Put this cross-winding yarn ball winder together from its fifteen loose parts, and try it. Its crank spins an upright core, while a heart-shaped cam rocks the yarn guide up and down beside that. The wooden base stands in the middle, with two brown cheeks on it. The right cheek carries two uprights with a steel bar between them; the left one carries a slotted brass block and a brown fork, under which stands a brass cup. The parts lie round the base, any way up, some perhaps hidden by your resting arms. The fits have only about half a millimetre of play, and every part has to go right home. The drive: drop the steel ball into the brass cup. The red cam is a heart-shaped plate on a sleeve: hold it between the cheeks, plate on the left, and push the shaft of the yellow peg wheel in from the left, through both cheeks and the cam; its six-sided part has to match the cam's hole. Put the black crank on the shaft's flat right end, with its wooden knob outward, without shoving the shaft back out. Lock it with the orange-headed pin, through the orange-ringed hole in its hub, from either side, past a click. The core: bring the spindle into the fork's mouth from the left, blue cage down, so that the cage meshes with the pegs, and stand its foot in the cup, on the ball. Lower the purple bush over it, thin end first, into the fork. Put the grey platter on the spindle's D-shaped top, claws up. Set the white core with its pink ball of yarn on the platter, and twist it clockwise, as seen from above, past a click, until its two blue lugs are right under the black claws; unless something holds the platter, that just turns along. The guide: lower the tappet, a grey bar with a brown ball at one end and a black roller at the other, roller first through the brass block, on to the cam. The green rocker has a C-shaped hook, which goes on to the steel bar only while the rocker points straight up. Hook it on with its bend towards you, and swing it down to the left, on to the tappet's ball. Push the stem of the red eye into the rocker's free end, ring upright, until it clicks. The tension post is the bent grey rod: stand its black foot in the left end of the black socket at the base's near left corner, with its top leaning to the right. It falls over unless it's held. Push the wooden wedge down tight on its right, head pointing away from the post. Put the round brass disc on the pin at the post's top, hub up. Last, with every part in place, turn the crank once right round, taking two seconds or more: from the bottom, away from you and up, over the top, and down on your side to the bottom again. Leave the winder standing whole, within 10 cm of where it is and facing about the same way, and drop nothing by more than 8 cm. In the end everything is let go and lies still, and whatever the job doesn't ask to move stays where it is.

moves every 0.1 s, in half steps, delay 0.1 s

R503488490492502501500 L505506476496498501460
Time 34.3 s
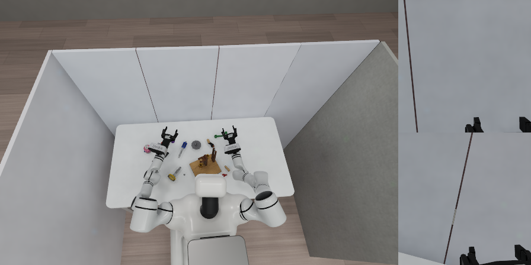C561 R555804425484509598596476517062e583754315 L462794417526507596596508473062e437760292

R506478483484504500500 L513512451490498501460
R507464479481504509500 L517518436488498500471
R503464474479502509500 L513516431488496500491
R503462474479502507500 L513518431486496500500
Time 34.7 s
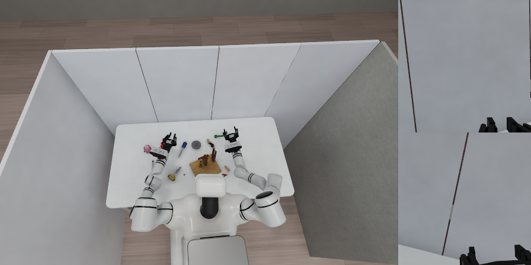C561 R558800421488523596596477517062e597750311 L465797406525515596596507474021e437762280

R503464476479504505500 L515516431486496500500
R501466476479504505500 L514516429486496500500
R505466476479504505500 L514516429486496500500
R502472488490502503500 L508510457492496501500
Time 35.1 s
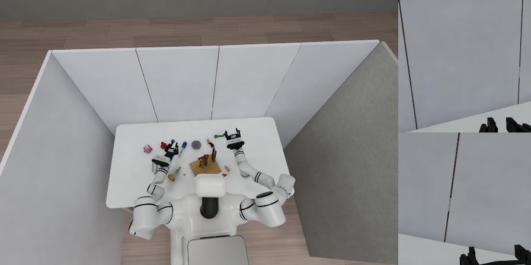C561 R559797416490538592597483517062e606745310 L468800394523524594597505476021e438761267

R501476490490502501500 L506512456492496499500
R507488479480504501500 L512516441490498501500
R507476479482502500500 L513522431488496500500
R504480488490500501500 L506514458492496501500
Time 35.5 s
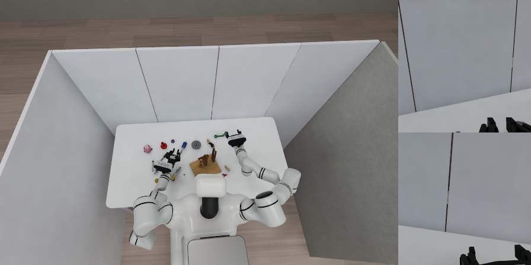C561 R561794412492550586598486517062e611738314 L471803383521530593597504477021e441759257

R506486489490502501500 L508516459492498501500
R509492481482504500500 L512520443492498501500
R509486481480504499500 L511530431488496500500
R505484493490502501500 L506518458492496499500
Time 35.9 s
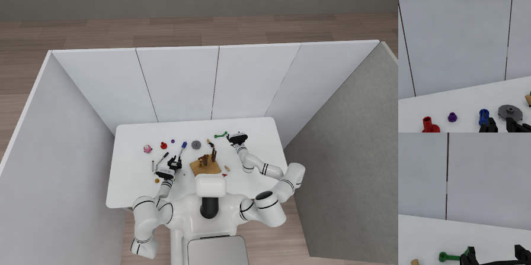C561 R562793407494561579598489516062e613730318 L473808372519536591598503478021e445757249

R505488491490502501500 L505518460494498499500
R509498479480504499500 L509528447494498501500
R511490481480504499500 L511536435492498501500
R507488493490502501500 L506526458494498499500
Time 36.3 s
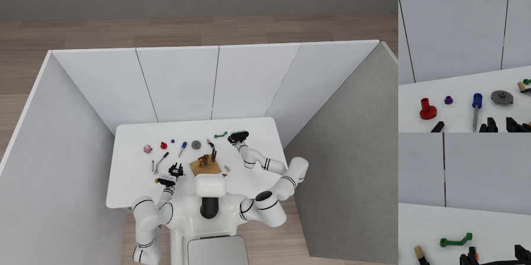C561 R564793403495572569599492515062e614722323 L475813360518541589598502480021e450753241

R507490491490502501500 L505526460494498499500
R509498479480504499500 L507534448494498501500
R510490483480504499500 L509544437492498501500
R509488495490504499500 L505528460
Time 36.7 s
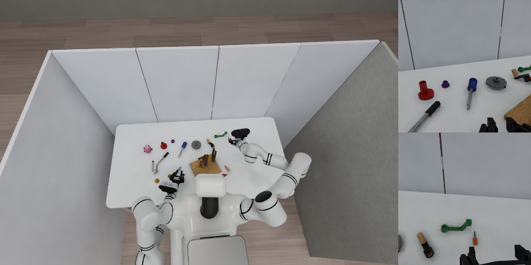C561 R564793399496579561599494514062e614716325 L476818352517544588598502481021e453750237

R513492494490504499500 L505530462494498499500
R511498479480504501500 L508536453e506490489
R514492484480506501500 L508546441494498501500e506490489
R510490497490504499500 L505530460494500499500
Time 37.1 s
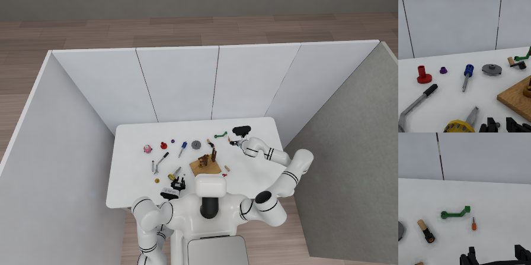C561 R566793394497587550599497512062e614710328 L478825344516547587598501482021e455748235

R513494492486504498500 L504522468496500499500
R513498478480506501500 L504522468496500501500
R516494486482506500500 L505526464
R509496495490504499500 L504512482
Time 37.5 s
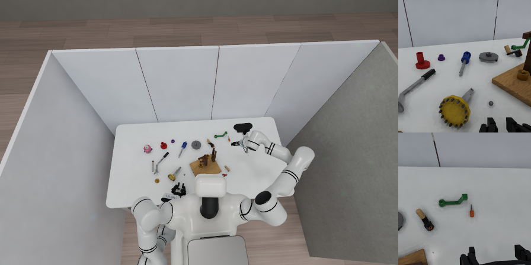C561 R568793389498593536600498510062e613706329 L479830336515550585598501482021e456747234

R509494495490504501500 L503506494
R508498483484504502500
R513496490486506500500
R509496491488504498500
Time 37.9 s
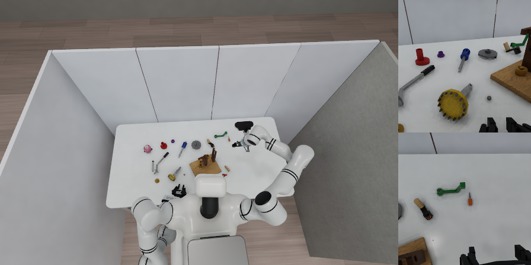C561 R569793387498596528600500507062e612704331 L479831335515550585598501482021e457747234

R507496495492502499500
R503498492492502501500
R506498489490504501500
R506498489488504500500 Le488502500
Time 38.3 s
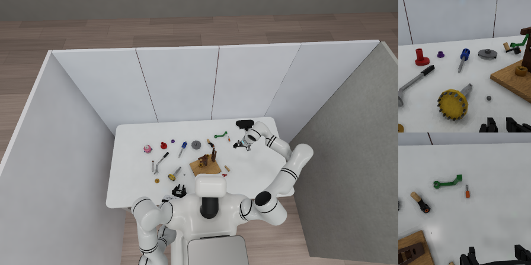C561 R571792385499598521600500506062e611704332 L479831335515550585598501482021e457747234

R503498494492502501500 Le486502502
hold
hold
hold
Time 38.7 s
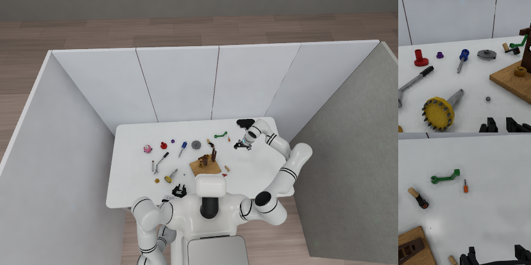C561 R571792384499599517600501504062e610703332 L479831335516550585598501481021e455747234

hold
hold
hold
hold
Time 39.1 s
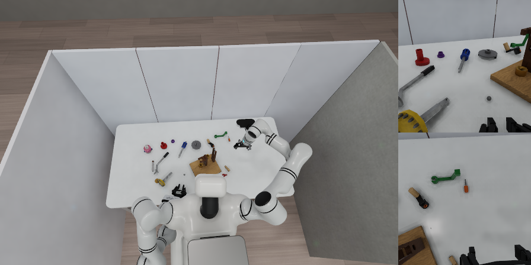C561 R571792384499599516600501504062e610703333 L479831335515550585598501482021e455747234

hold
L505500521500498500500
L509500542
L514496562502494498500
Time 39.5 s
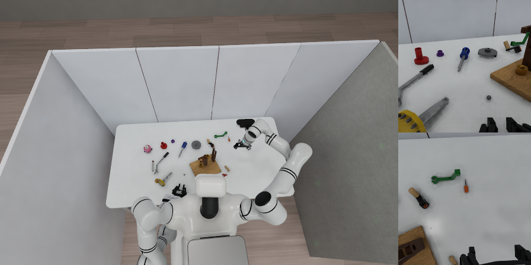C561 R571792384499599516600501504062e610703333 L480832337515551585598501482021e456748235

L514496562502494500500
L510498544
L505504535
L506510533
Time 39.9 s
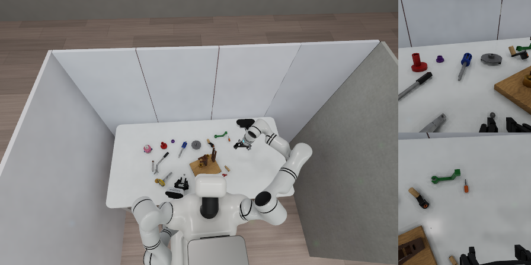C561 R571792384499599516600501504062e610703333 L482832347513550585599501485021e460752240

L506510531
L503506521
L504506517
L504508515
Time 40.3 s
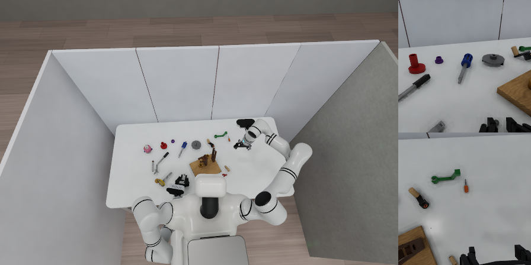C561 R571792384499599516600501504062e610703333 L482834352512550586599502485021e461755244

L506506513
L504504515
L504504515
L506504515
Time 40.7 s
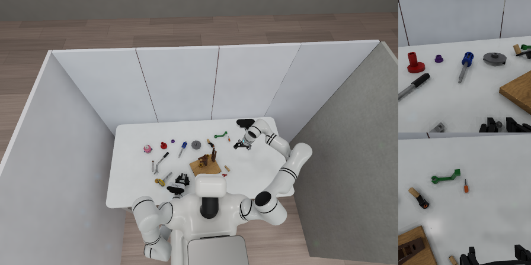C561 R571792384499599516600501504062e610703333 L482836354512551585599501485021e459757247

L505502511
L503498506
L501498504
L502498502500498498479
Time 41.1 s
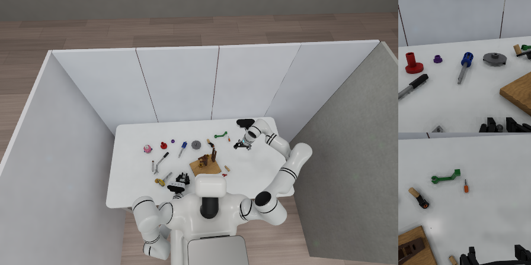C561 R571792384499599516600501504062e610703333 L483836356513550585599501485021e458758249

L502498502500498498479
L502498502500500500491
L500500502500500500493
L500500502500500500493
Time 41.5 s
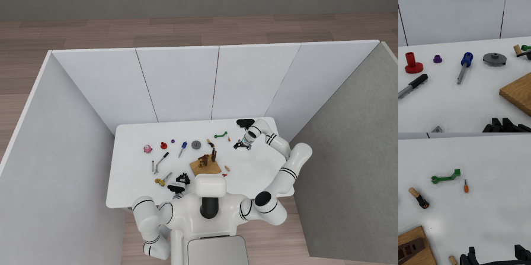C561 R571792384499599516600501504062e610703333 L483836356513550585599501485008e458758249

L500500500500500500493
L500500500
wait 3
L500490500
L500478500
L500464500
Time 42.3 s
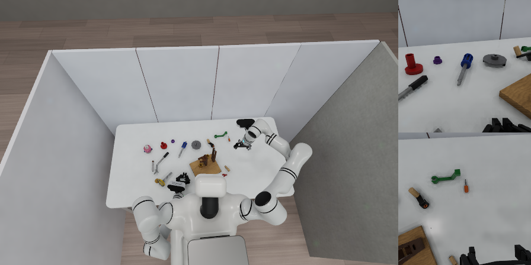C561 R571792384499599516600501504062e610703333 L483835356513550585599501485008e458757248

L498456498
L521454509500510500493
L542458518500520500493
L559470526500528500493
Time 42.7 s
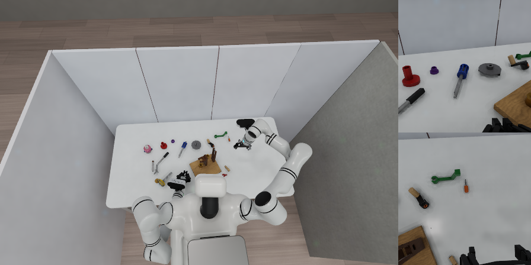C561 R571792384499599516600501504062e610703333 L486826357517551585598501480008e459756245

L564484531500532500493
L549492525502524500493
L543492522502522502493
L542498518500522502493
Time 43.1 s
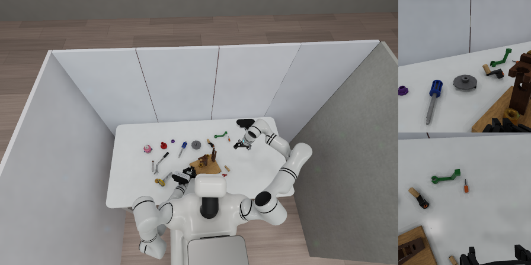C561 R571792384499599516600501504062e610703333 L498823363532550580593501462008e452759251

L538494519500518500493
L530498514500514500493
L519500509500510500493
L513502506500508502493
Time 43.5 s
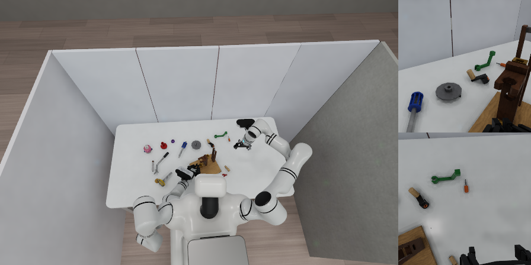C561 R571792384499599516600501504062e610703333 L505821366542550576588500452008e448761258

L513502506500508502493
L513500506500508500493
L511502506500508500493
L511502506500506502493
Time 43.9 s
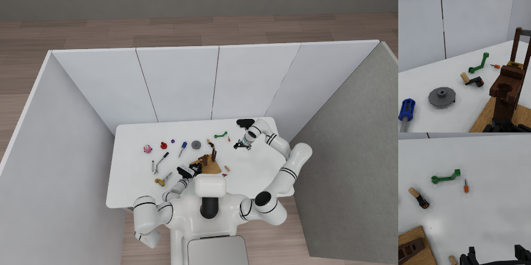C561 R571792384499599516600501504062e610703333 L509821368546550573585500447008e445762263

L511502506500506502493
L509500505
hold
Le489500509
